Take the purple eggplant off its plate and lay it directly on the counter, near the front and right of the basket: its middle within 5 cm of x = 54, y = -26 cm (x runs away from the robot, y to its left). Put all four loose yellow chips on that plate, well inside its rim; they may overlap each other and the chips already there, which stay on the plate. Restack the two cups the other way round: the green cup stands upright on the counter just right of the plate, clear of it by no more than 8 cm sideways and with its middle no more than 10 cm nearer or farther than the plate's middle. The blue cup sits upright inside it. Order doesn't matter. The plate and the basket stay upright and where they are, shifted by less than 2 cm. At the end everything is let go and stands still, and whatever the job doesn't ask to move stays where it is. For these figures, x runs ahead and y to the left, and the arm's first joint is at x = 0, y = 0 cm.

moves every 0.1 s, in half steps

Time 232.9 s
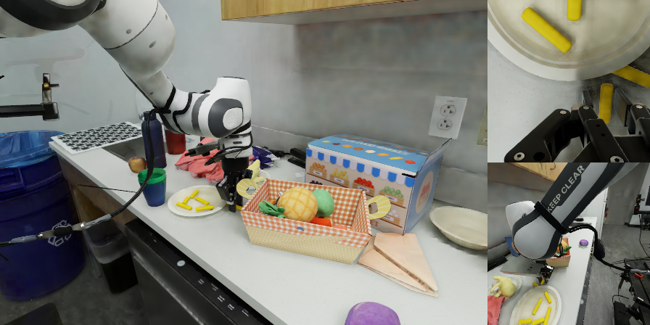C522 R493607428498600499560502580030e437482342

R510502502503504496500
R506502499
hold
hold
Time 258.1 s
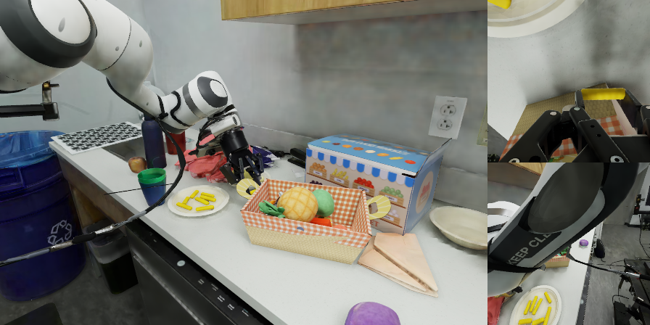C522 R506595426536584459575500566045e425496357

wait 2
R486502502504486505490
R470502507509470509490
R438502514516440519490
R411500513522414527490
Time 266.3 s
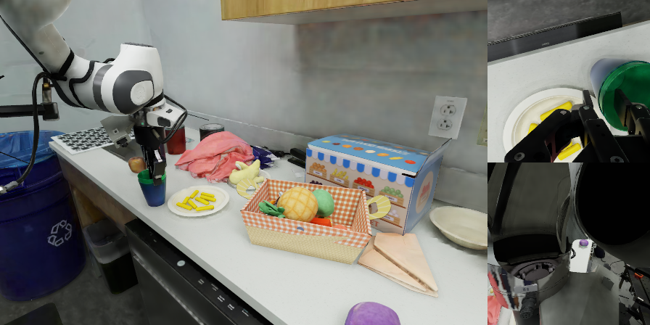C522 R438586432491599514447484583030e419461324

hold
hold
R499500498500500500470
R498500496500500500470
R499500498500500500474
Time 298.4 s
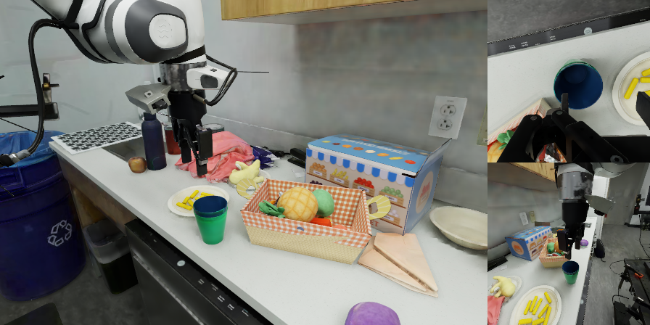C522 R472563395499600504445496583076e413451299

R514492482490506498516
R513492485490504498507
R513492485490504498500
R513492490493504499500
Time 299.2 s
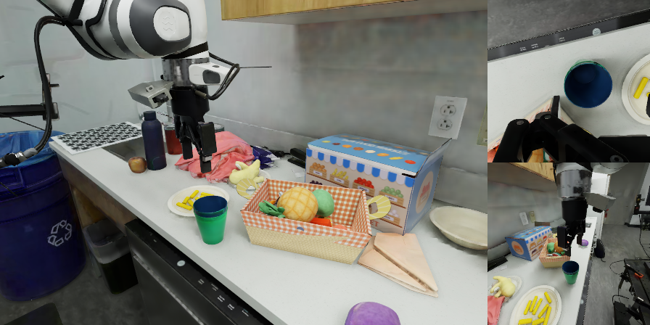C522 R474562393500600500447500585088e413451300

R498504501
hold
hold
hold
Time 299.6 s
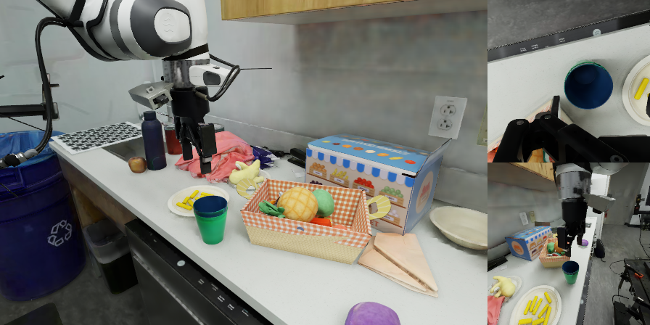C522 R474562393499600500447500585088e414452300

hold
hold
hold
hold
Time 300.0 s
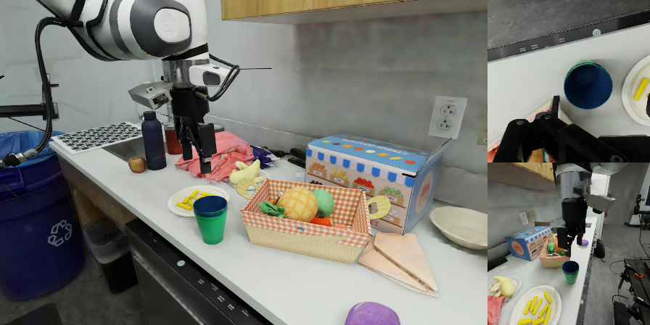C522 R474562393499600500447500585088e414452300

hold
hold
hold
hold
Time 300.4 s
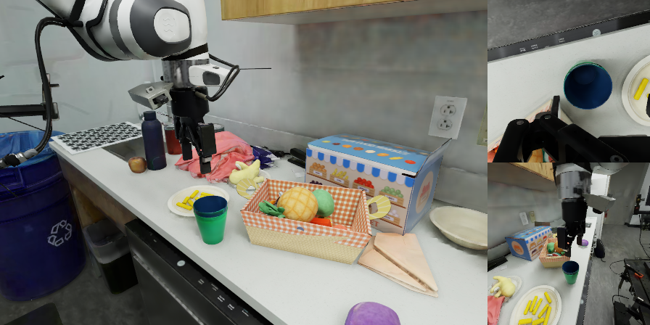C522 R474562393499600500447500584088e414452300

hold
hold
hold
hold
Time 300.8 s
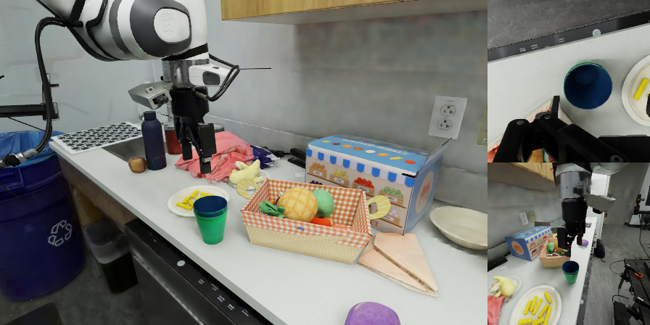C522 R474562393499600500447500584088e414452300

done
